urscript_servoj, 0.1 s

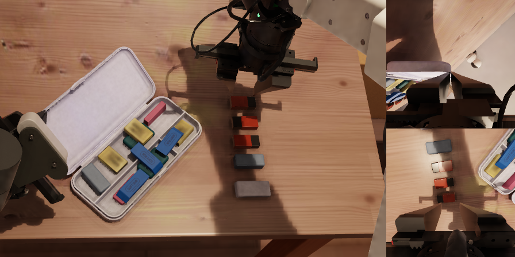R joints 15 118 89 -59 1 23, 376 -193 56, 1 0 -100, 12 99 0, 34. L joints -44 92 21 43 -22 34, 311 98 74, 84 -28 -46, 53 57 63, 2. Camera -22 4 696, 45 -16 -88, -6 -99 15
servoj([0.2694, 2.0620, 1.5532, -1.0324, 0.0118, 0.4027]) # right
rq_move(158) # right
servoj([-0.7700, 1.6087, 0.3719, 0.7442, -0.3903, 0.5896]) # left
rq_move(249) # left

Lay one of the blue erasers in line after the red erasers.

servoj([0.2934, 2.0352, 1.5312, -1.0502, 0.0084, 0.5674]) # right
rq_move(255) # left
